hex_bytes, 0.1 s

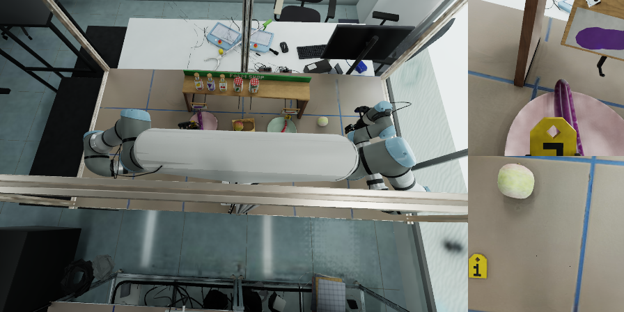R 788 1314 558, -4 100 -5, 100 4 6, 88. L -317 1432 660, 7 67 74, 98 -19 9, 43. Camera 1540, -1 96 29, 100 1 0

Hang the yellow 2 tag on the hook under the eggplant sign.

80080080080080080000084B86A84D8028F38979F2
